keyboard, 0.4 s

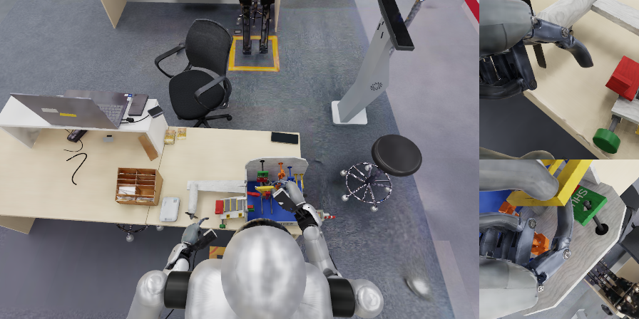R 117 980 401, -85 47 24, 14 -25 96, 8, tips 41 133 93, 40 146 114, 15 109 55, -1 115 59, -24 114 57. L -159 1222 285, 63 75 22, 21 11 -97, 80, tips 48 -102 112, 48 -185 125, 17 -105 64, 1 -110 63, -23 -110 63. Camera 1316, -1 88 47, 100 1 0

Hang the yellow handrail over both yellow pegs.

R> x8 L> d16 f49 w28 k11 l3 z5
